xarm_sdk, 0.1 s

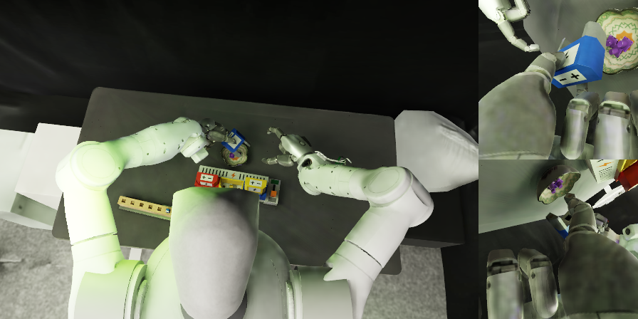R 491 -153 100, 22 61 -76, -97 20 -12, 87, tips -63 -39 201, -64 -143 200, -29 -73 101, -9 -77 96, 10 -85 87. L 510 -18 120, -18 -76 -62, 65 38 -65, 30, tips -46 77 196, -46 117 195, -23 80 98, -2 81 92, 15 86 84. Camera 33 -36 1199, 35 -1 -94, 1 -100 1
right.set_servo_cartesian([490.9, -152.7, 100.5, -170.8, 39.9, -95.5])
right.set_gripper_position(795)
right.move_thumb(-63.3, -39.3, 200.6)
right.move_index(-63.5, -143.2, 200.0)
right.move_middle(-29.0, -73.3, 100.8)
right.move_ring(-9.0, -76.6, 96.0)
right.move_little(10.5, -84.6, 87.1)
left.set_servo_cartesian([510.2, -17.5, 120.1, -133.5, 25.4, 144.4])
left.set_gripper_position(266)
left.move_thumb(-45.7, 77.0, 195.6)
left.move_index(-45.6, 116.9, 195.4)
left.move_middle(-23.1, 80.1, 98.2)
left.move_ring(-2.3, 81.1, 92.5)
left.move_little(14.9, 85.8, 83.9)

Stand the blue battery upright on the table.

right.set_servo_cartesian([487.6, -161.8, 112.8, -170.6, 39.8, -95.4])
right.set_gripper_position(813)
right.move_thumb(-63.3, -39.4, 200.6)
left.set_servo_cartesian([517.1, 29.4, 123.2, -147.7, 26.0, 126.6])
left.set_gripper_position(0)
left.move_index(-45.5, 116.7, 195.4)
